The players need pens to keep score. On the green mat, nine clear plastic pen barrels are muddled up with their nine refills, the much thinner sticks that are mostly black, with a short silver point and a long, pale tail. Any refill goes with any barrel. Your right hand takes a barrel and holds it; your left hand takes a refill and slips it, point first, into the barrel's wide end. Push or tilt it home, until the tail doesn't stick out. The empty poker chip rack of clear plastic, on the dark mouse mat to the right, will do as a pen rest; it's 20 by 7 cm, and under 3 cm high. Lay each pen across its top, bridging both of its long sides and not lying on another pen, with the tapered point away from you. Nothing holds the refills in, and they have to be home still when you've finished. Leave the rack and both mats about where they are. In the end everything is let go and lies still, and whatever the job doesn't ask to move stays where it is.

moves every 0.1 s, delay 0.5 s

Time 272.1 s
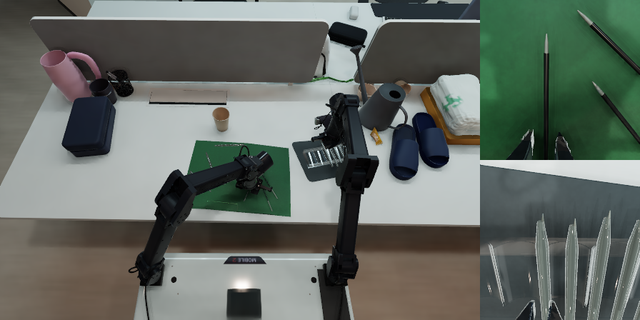C560 R587719391500600495597501523012 L509733354506598518593502462018

R470493507507490499500 L493489496499501500500
R472494507506491500500 L489475492499502499500
R477494506506492500500 L488467490498503499500
R476494506506491500500 L489463486498505495499
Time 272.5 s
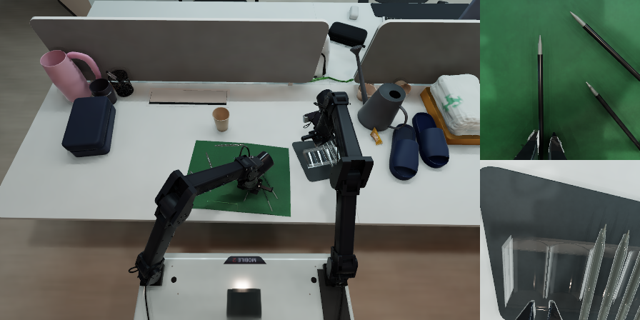C560 R574714392501600499594499534012 L510733354507598518592500461006

R473493507507491500500 L485465481497507493499
R477494506506492500500 L487473482496506493499
R475494506506491500504 L487476483496507493499
R471494507507490500500 L485478482496508492499
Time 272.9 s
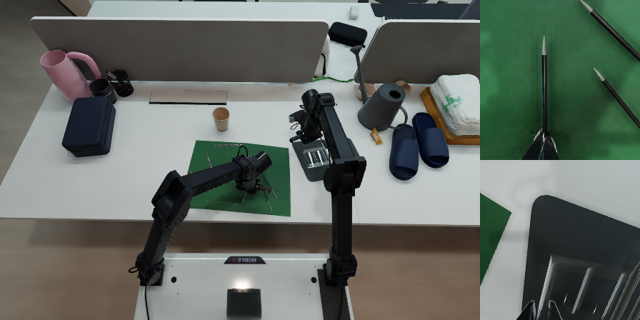C560 R563714393501600505589497545012 L507729352507598517592501460002

R465494507508488501500 L485479480495509491499
R462494508508487502500 L488480482495510490499
R464494508508487502500 L490485484494510490499
R464494509508487502500 L492487486494510491499
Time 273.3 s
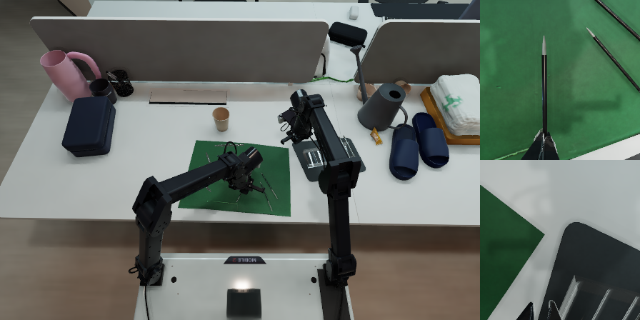C560 R554713395500599511584494554013 L502719347514598514589494455002

R462497508508487503505 L495489489494510491499
R462498508507487503505 L497490490494510491499
R462499508507487503500 L498491491493510490499
R462499508507487503500 L498491490493510490499
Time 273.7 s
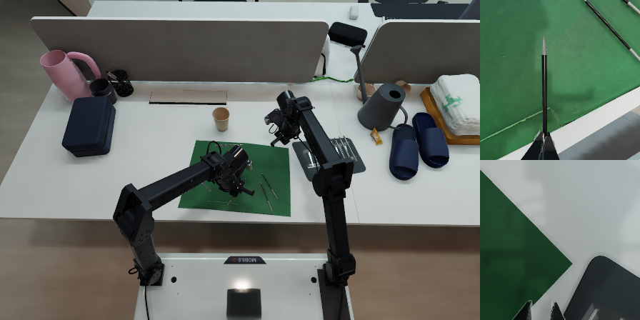C560 R542712396497598518575490565016 L496713341524597507583483448002

R461499508508487504500 L498491490493510490499
R460499508508487505500 L498491490492510491499
R461499509508487505500 L498491490492510491499
R461500508508486505500 L499491491492510491499
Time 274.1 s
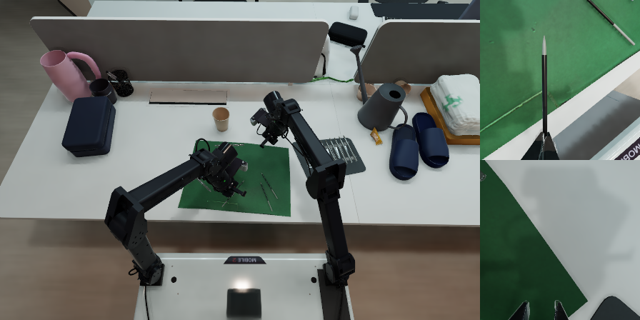C560 R529711398491596525565486575020 L493711339533594497576472441002

R463500508508486506505 L501492493495507493499
R465498508508486506505 L503493495497504495499
R470499507507487506505 L504493496499502496499
R473499506506487505500 L504494496499502497499
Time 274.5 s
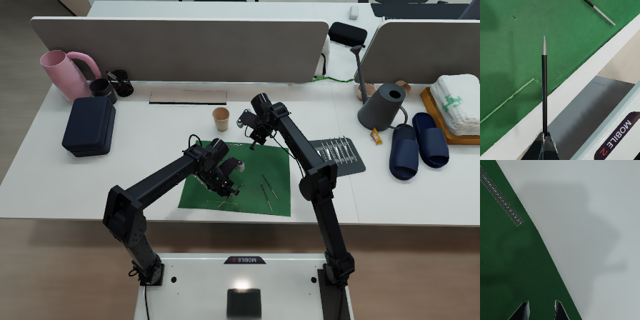C560 R515712400484594531553482583020 L491710337541590485566460437002

R482498504505491504500 L504494497499501497499
R486499503504491504500 L504494497499501497499
R486498503504489504500 L503495498
R485494504505486505500 L502496498
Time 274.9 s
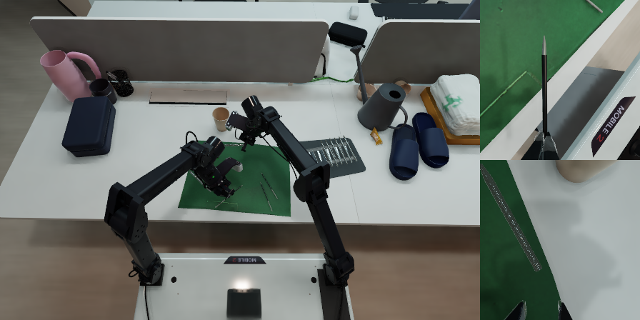C560 R503713402473590534540478589025 L490709336544587478560454435002

R487496503505486505500 L501498499
R489498503504485506500
R489499503504485506500
R489498503504485507500
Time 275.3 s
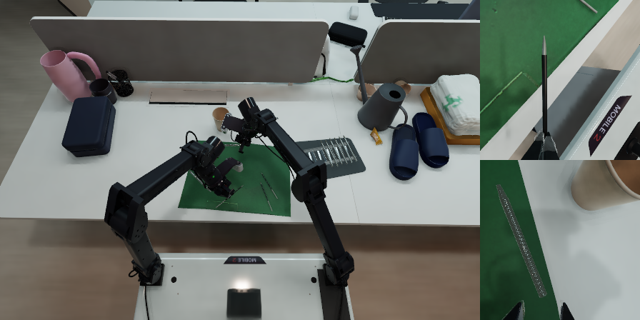C560 R499715403468588534531476592027 L490708335545586477559452435002

R488499503504485507500
R489499502505485507500
R491500502505486507500
R493498501503491505500
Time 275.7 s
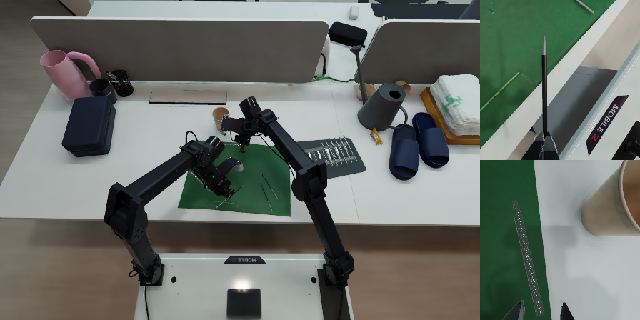C560 R495715403457585531516474595027 L491708335546586477559451435002

R495496501502495503500
R495497500501498502500
R496497499
R496497500
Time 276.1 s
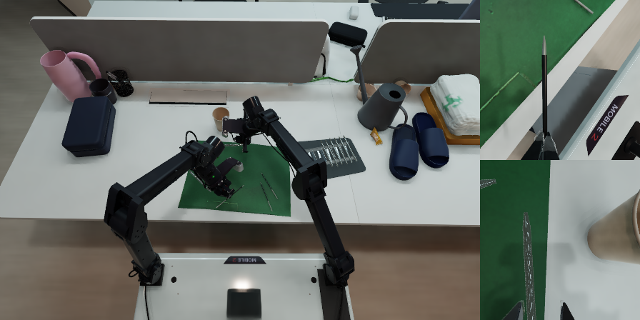C560 R492716404448581526503472596027 L491708335546586477558451435002

R496497500
R496496500
R497497501
R498498500
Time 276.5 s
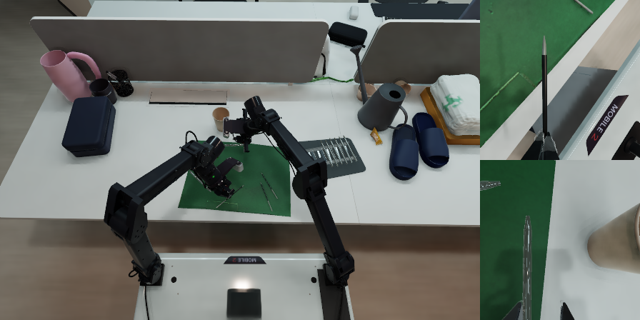C560 R492716404444579524497470595027 L491708335546586477558451435002

hold
hold
hold
R495511499499500500500
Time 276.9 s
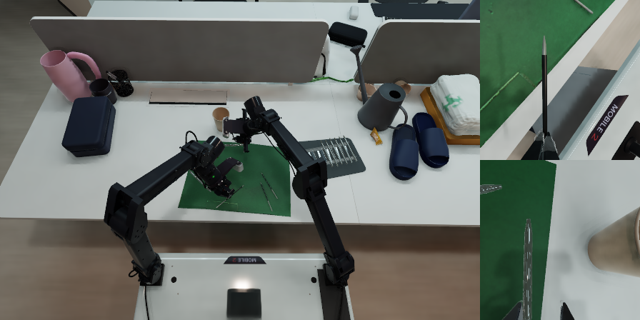C560 R491716404443579523497470595027 L491708335546586477558451435002

R489521499498500499500
R487528499496500499500
R489531499496501498500
R495525500497502499500
R497520501
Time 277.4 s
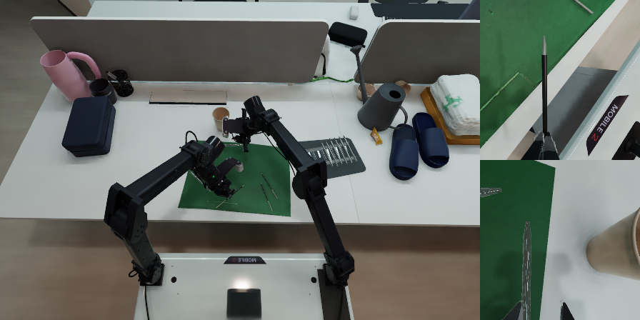C560 R491716404442578524497469595027 L491708335546586477558451435002

R499516502499502499500
R500515502498501499500
R501512502
R502510501
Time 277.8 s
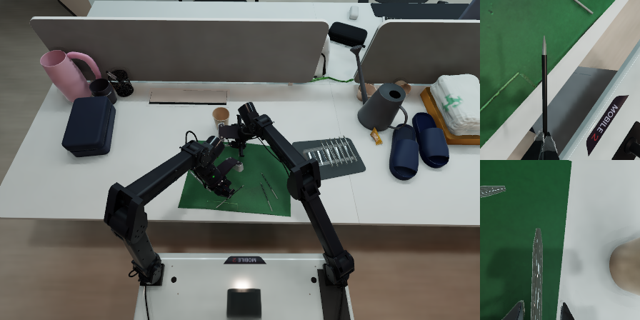C560 R486726403443580520495473596027 L491708335546586477558451435002

R502508500499501498495
R503508500499501498495
R503508500499501498488
R504507500499501498491
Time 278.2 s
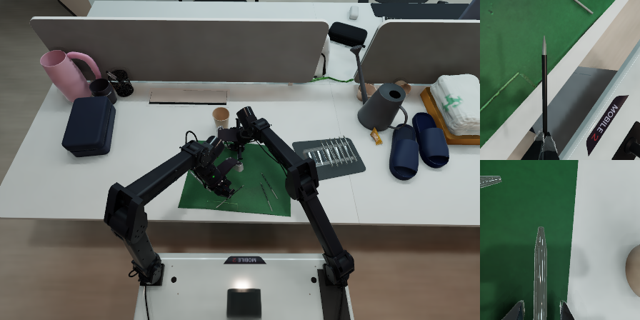C560 R485731403443580519496474596027 L491708335546586477558451435002

R504506500499501498482
R504506500499502498486
R508492495499502498492
R512478490498502498492
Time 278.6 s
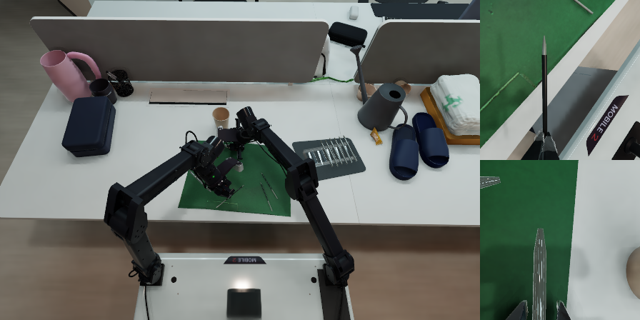C560 R485731404442579519496474596021 L491708335546586477558451435002

R512477490498502498492
R512473489496505501492
R514473485494509502492
R517474481491511502492
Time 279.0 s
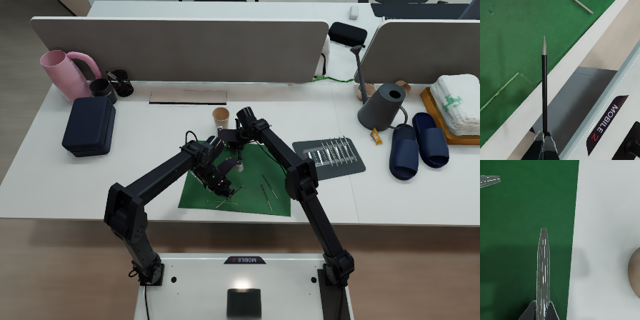C560 R485732403443580519496474597009 L491708335546586477558451435002

R517474482492511502492
R511482489482527506492
R504489496473542510492
R500493499467552513492
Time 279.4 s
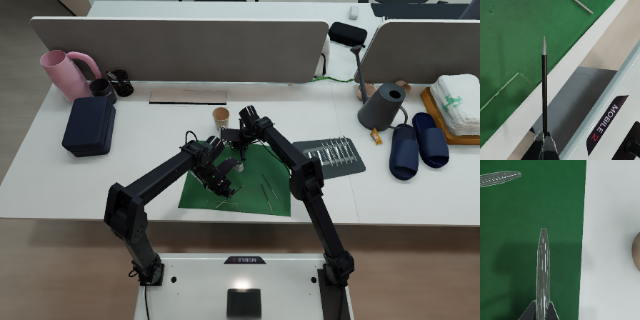C560 R490727399446583517499480598009 L491708335546586477558451435002

R500493500465555513492
R500493501465556514492
R500492501465556514492
R508488492478543513492
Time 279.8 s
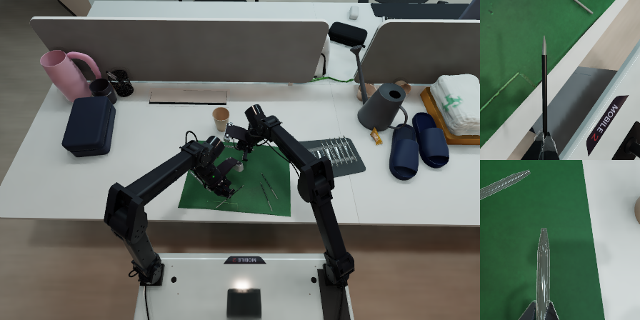C560 R495721393447584515524497597009 L491708335546586477558451435002

R516481482491531511492
R519475481501524510492
R518473484505523510492
R519478483505522509492
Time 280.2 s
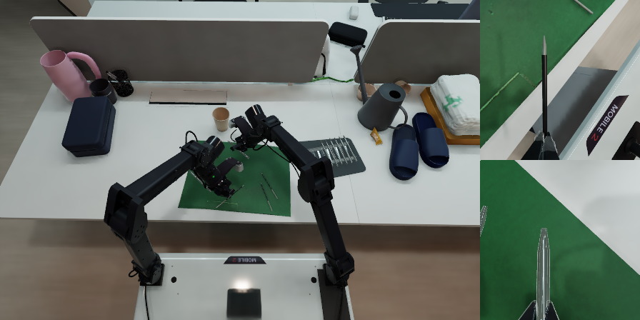C560 R495721393448584515575537554009 L491708335546586477558451435002

R520480482505522508492
R519481481506521508492
R519481481506521509492
R517483483506521509492
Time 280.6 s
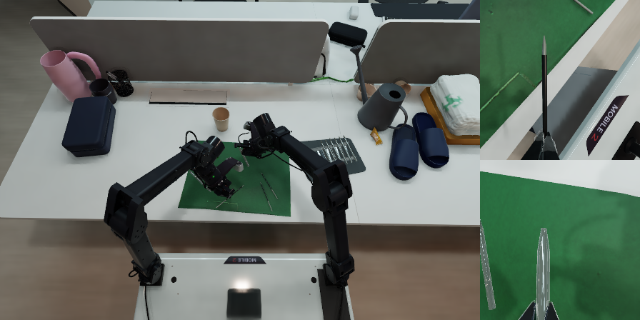C560 R502718384447582524585551514009 L491708335546586477558451435002

R517484486506522508492
R514486489507522507492
R512488491507521507492
R509489495507521507492 L504499501
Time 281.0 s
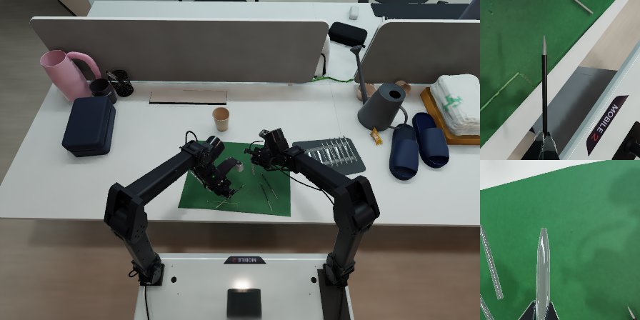C560 R511714375450577540582557494009 L491708335546586477558451435002

R507489497507521507492 L508498503501500501499
R506490499508521507492 L508499504
R506490499508522506492 L505502504500500503499
R506490500508523506492 L504504506501500504499
